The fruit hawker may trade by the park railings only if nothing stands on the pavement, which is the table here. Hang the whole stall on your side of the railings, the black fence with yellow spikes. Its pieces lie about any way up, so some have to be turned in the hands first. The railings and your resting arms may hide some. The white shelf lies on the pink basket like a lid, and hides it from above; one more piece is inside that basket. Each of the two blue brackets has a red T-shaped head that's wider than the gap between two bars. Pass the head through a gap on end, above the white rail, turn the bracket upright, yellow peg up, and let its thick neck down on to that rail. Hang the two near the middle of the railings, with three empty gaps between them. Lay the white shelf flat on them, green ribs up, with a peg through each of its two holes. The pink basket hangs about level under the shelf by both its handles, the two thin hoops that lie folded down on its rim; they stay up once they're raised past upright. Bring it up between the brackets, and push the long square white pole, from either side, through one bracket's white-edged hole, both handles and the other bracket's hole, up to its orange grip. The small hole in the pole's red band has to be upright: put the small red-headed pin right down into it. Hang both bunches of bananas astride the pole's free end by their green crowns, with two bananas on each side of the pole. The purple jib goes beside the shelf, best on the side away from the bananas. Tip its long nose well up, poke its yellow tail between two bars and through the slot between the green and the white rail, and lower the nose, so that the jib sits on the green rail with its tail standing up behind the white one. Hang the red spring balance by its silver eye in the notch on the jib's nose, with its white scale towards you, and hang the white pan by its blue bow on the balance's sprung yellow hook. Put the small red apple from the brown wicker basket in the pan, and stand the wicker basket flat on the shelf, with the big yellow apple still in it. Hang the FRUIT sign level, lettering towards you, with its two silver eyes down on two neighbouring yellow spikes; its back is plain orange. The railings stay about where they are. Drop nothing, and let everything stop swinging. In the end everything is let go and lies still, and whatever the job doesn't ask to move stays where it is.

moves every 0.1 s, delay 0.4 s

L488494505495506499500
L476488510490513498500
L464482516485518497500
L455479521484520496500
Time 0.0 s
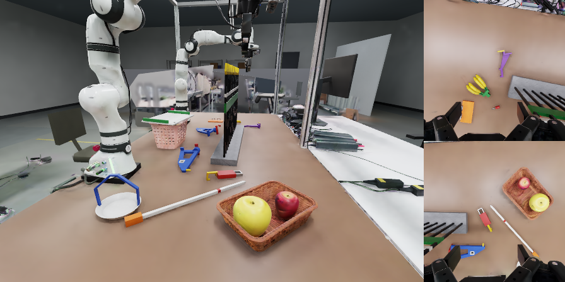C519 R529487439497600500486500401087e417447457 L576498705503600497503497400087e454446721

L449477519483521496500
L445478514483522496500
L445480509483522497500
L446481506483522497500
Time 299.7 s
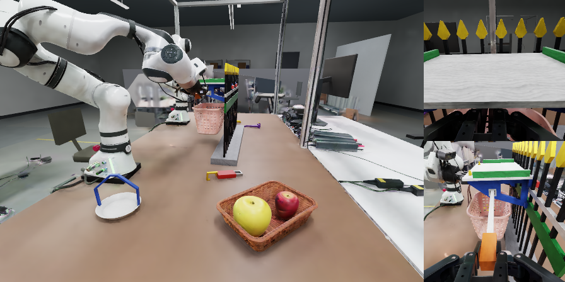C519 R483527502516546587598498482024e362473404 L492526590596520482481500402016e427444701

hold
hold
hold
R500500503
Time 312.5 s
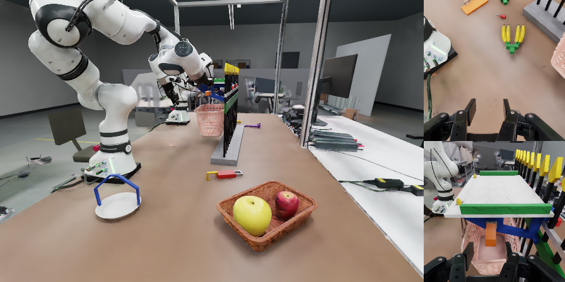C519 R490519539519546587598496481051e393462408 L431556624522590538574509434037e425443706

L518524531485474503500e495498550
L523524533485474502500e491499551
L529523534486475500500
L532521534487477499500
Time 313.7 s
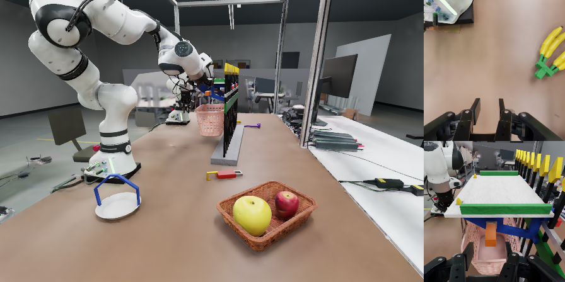C519 R490519539519546587598495482051e393462408 L450576647497599514599504491033e423442730

L529509520495494497500
L530509520495494497500
L536510523495494497500
L528508518496496498500
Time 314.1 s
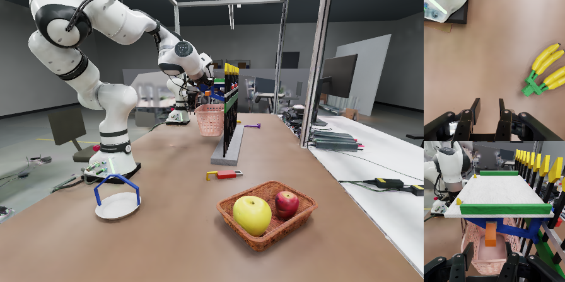C519 R490519539519546587598495482051e393462408 L461580655496599509600504503033e420442732

L531509520497496497500e496500494
L534510521497497497500e499499489
L539513524498496497500
L542515526498496497500
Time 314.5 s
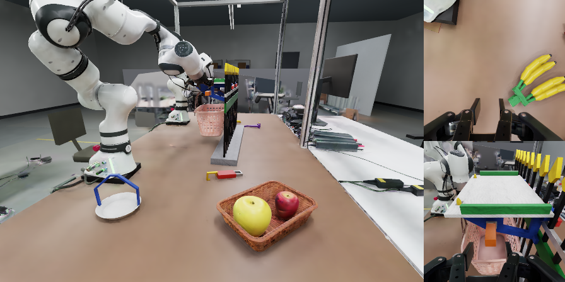C519 R490519539519546587598495482051e393462408 L468583659496600506600503509033e419442731

L542516526499496498500
L544517527499497498500
L545517527499498498500
L546516527500499498500
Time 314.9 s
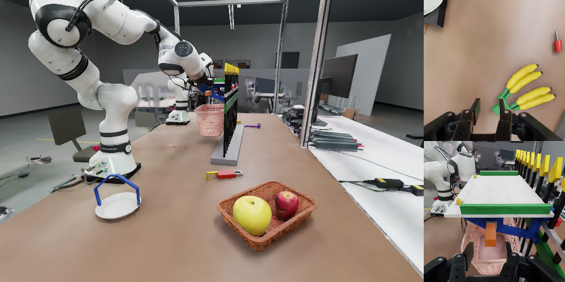C519 R490519539519546587598495482051e393462408 L479585667497600503599502515033e419442729

L547515526500499498500
L548515525
L548515525501500498500
L545515524501500498500
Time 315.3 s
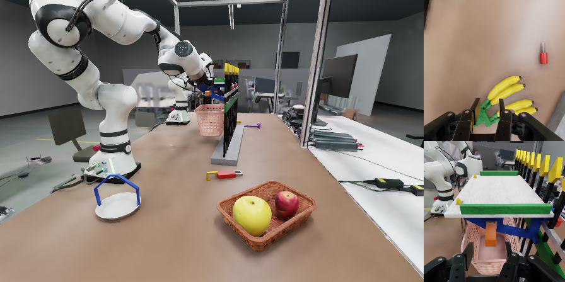C519 R490519539519546587598495482051e393462408 L490589675498600500598502520033e425442725

L536513518
L532512515
L528511513
L526509512
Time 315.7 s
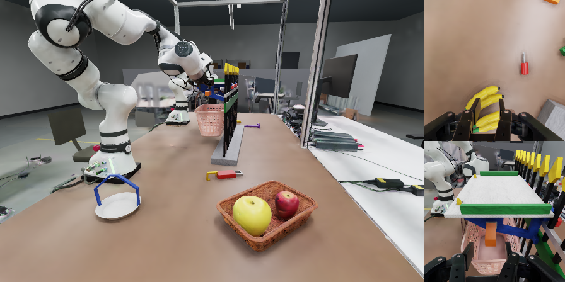C519 R490519539519546587598495482051e393462408 L501593683498600499597502522033e432442722

L523508512
L521507510
L518506509
L517506508
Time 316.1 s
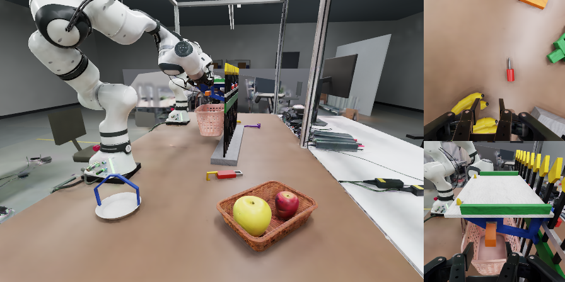C519 R490519539519546587598495481051e393462408 L508595687498600500597502523033e438442719

L516505507500500498500
L516505507
L514505506
L512504504
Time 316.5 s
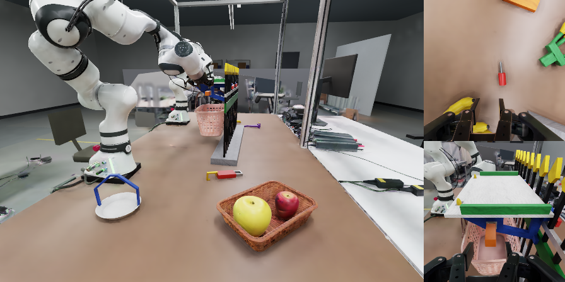C519 R490519539519546587598495481052e393462408 L511597689498600500597502523033e441443718

L510503502
L508502501
L507502501
L507502501
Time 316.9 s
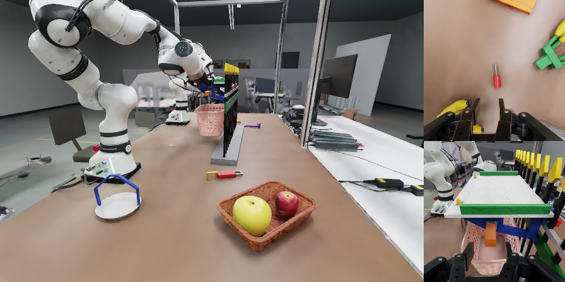C519 R490519539519546587598495481052e393462408 L514598691499600500597501523033e443443717

L506502501
L504501501
L502501500
hold
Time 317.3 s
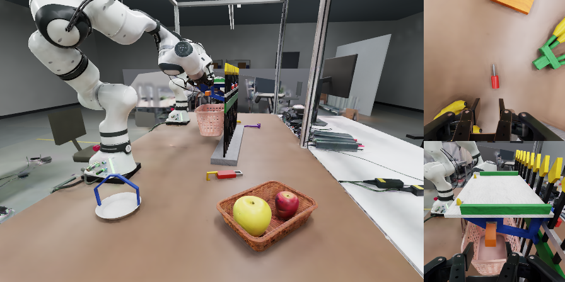C519 R490519539519546587598495481052e393462408 L515598691500600500597500523033e444444717

hold
hold
hold
L499508505500498500500
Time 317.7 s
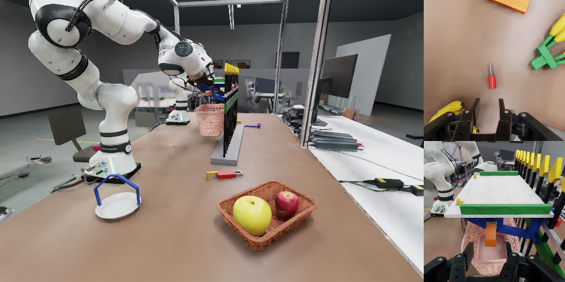C519 R490519539519546587598495481052e393462408 L516598691500600500597500523033e445444716

L499516510500496500500
L498524514500494500500
L496529517500494501500
L495529513501495501500
L495527509
L496524504
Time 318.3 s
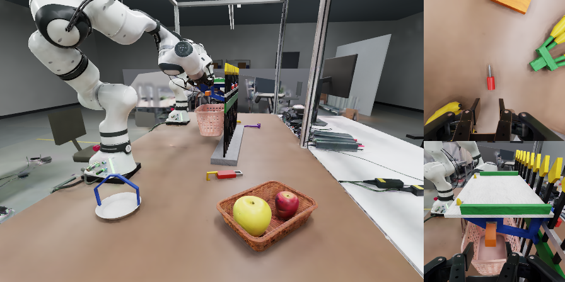C519 R490519539519546587598495481052e393462408 L516600692500600500597500525033e447445715

L497522501
L498520499
L499519498
L500514498
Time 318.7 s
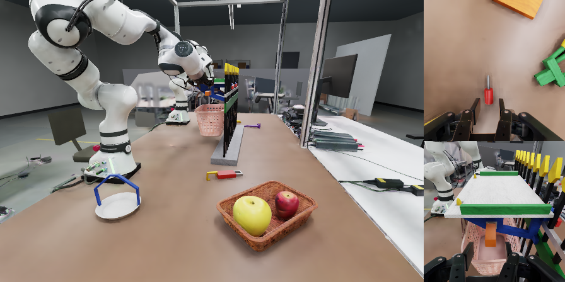C519 R490519539519546587598495481052e393462408 L516609696500600501595500530033e455448711

L500509498
L500504497
L500501497
L500500497
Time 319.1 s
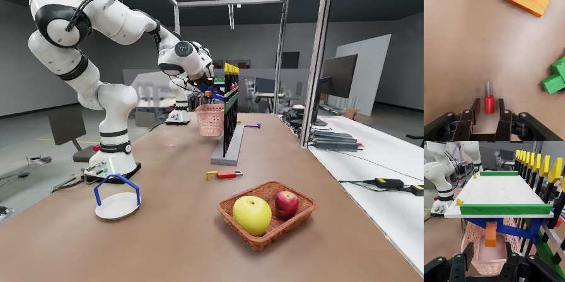C519 R490519539519546587598495481052e393462408 L515614697500600501595500530033e460450709

L500500498
L499500499499500500466
L499500499499500500466
L499500500500500500469
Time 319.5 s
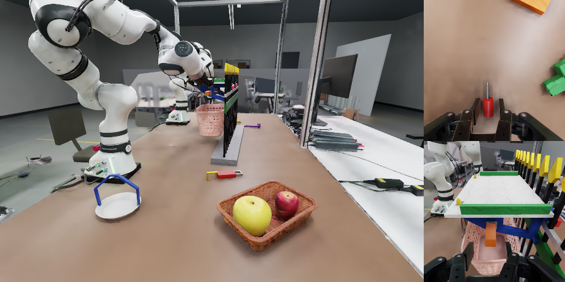C519 R490519539519546587598495481052e393462408 L516615697500600501595500530033e461451708

L499500501500500500479
L499500501500500500484
L499500501500500500484
L499500501500500500484
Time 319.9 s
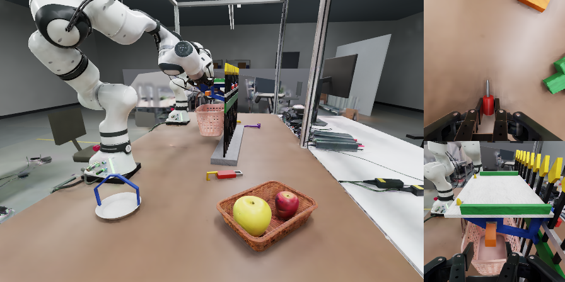C519 R490519539519546587598495481052e393462408 L516615696500600500595500530016e461451708

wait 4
L499494501
L499489501
L499477500
L498465500
L497467499
L494473498
L492482498
L491489499
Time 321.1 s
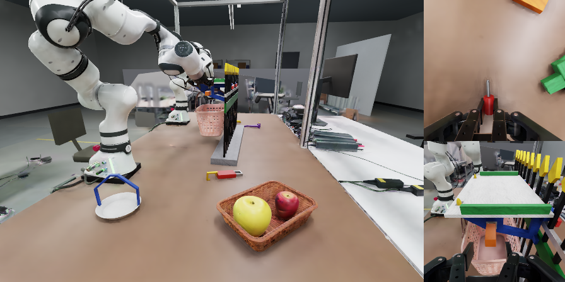C519 R490519539519546587598495481052e393462408 L516614697500600500595500530016e461450709

L491492499
L492493499
L495493499
L497494499
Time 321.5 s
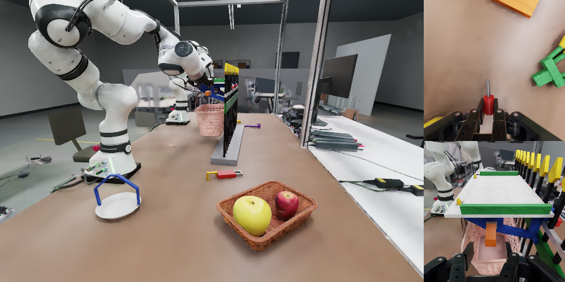C519 R490519539519546587598495481052e393462408 L517608696501600499596499529016e455447712

L499496500
hold
hold
hold
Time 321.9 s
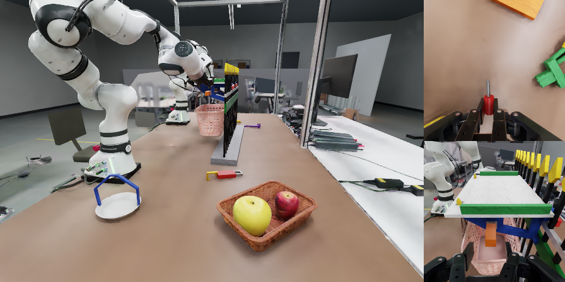C519 R490519539518546587598495481052e393462408 L516607696500600500595500530016e453447713

hold
hold
hold
hold
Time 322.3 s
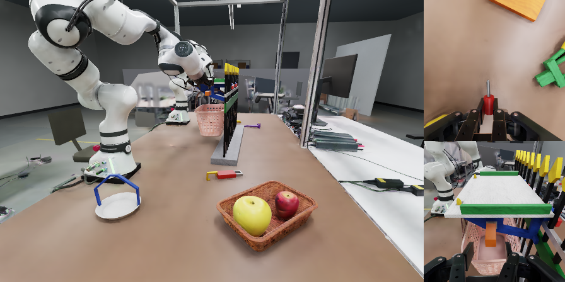C519 R490519539518546587598495481052e393462408 L515606696500600500595500530016e452446714

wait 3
L502501515501498501490
L504500530501497501490
L505499543500495502490
L506497550500494502490
L507495552500494502490
L507493550499494502490
L506492534499497502490
L509490533499496501490
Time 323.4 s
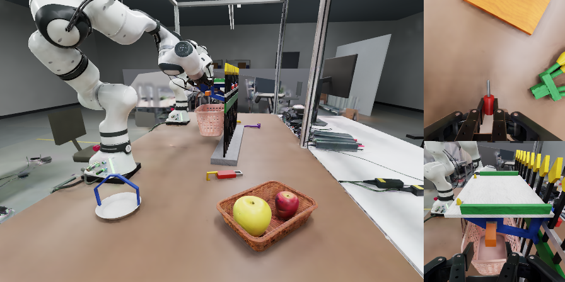C519 R490519539519546587598495481052e393462408 L516606704499600501594501534016e452446715

L511489535499495501490
L512488541499494502490
L513488547498493502490
L514488549498492502490
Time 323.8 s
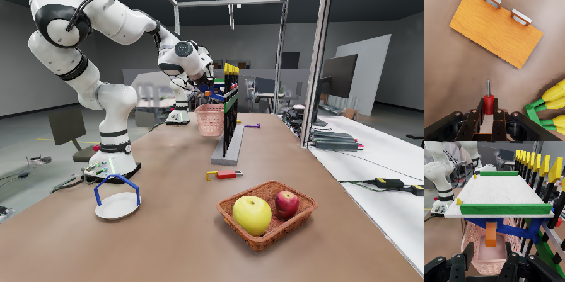C519 R490519539519546587598495481052e393462408 L517606718496600501591503541016e453446719

L514488549498492501490
L511491533498494501490
L511493532498494501490
L512495533498493501490
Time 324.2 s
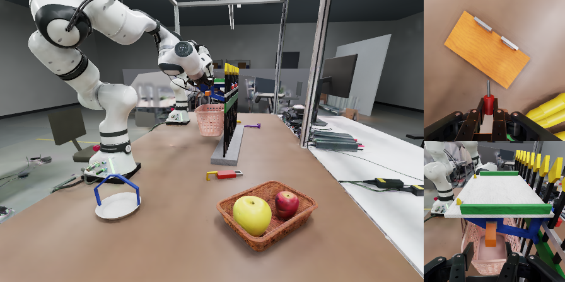C519 R490519539519546587598495481052e393462408 L520603732494600501587505549016e453446722

L513496541498491501490
L511498533498493500490
L511501536499493500490
L510504538499492500490
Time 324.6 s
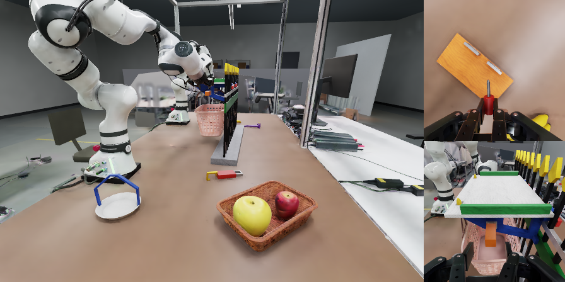C519 R490519539519546587598495481052e393462408 L522601743493600500583505556016e453446725

L511505544499490500490
L510505535499493500490
L508508537499492499490
L507511538499491499490
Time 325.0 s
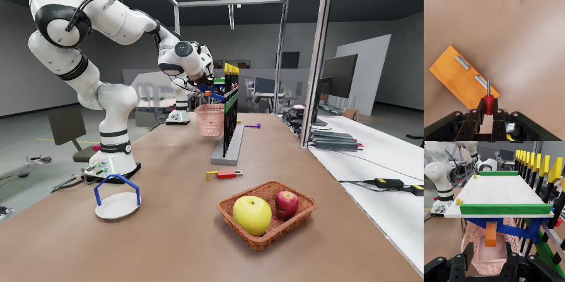C519 R490519539519546587598495481052e393462408 L523600754494600499577505563016e454447727

L507513541499490498490
L507511536500493498490
L506513532501494497490
L507513528501495497490
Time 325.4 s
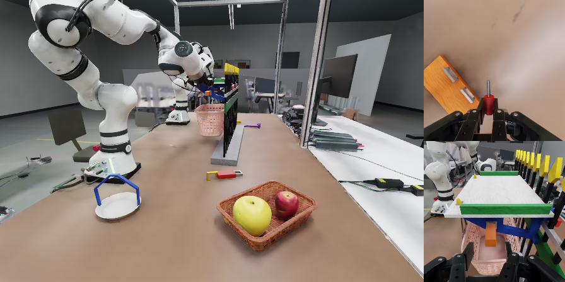C519 R490519539519546587598495481052e393462408 L524601763494600499572505570016e458448728

L506514525501496496490
L506513523501496496490
L507512520502497496490
L507511517501498497490
